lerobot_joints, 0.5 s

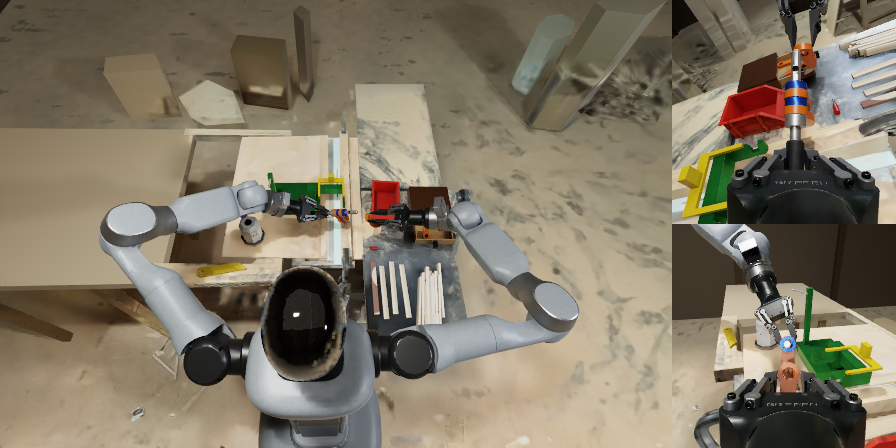R joints -143 -14 93 97 74 4 -55, 467 -185 192, 23 91 -33, 97 -24 1, 28. L joints 130 50 -75 -99 -67 -6 25, 513 -37 138, 18 -78 -60, -93 7 -37, 21. Camera -161 -40 1215, 51 -2 -86, -2 -100 2
{"right_j1.pos": -143.0, "right_j2.pos": -13.9, "right_j3.pos": 93.3, "right_j4.pos": 96.7, "right_j5.pos": 73.8, "right_j6.pos": 3.9, "right_j7.pos": -55.3, "right_grip.pos": 27, "left_j1.pos": 129.9, "left_j2.pos": 50.2, "left_j3.pos": -74.9, "left_j4.pos": -98.7, "left_j5.pos": -67.3, "left_j6.pos": -5.6, "left_j7.pos": 25.5, "left_grip.pos": 20}

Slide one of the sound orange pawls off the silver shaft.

{"right_j1.pos": -136.5, "right_j2.pos": -31.2, "right_j3.pos": 89.1, "right_j4.pos": 88.3, "right_j5.pos": 50.0, "right_j6.pos": -13.1, "right_j7.pos": -62.1, "right_grip.pos": 12, "left_j1.pos": 129.9, "left_j2.pos": 50.2, "left_j3.pos": -74.9, "left_j4.pos": -98.7, "left_j5.pos": -67.3, "left_j6.pos": -5.6, "left_j7.pos": 25.5, "left_grip.pos": 0}
